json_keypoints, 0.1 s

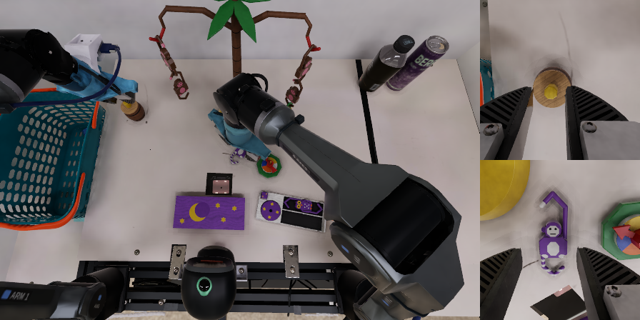R 330 -21 38, 1 1 -100, -61 -79 -2, 52. L 443 284 94, 29 0 -96, -1 -100 0, 29. Camera 140 -27 583, 28 1 -96, 1 -100 -1
{"right": {"points": [328.3, -21.6, 158.1, 351.9, 8.0, 38.6, 308.0, -49.1, 37.5]}, "left": {"points": [409.0, 284.2, 208.6, 443.0, 259.7, 93.6, 443.4, 308.5, 93.6]}}

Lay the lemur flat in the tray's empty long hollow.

{"right": {"points": [328.3, -23.7, 158.8, 351.5, 4.9, 39.0, 307.0, -52.1, 38.6]}, "left": {"points": [408.8, 284.0, 208.6, 442.9, 259.2, 93.5, 443.3, 308.9, 93.6]}}
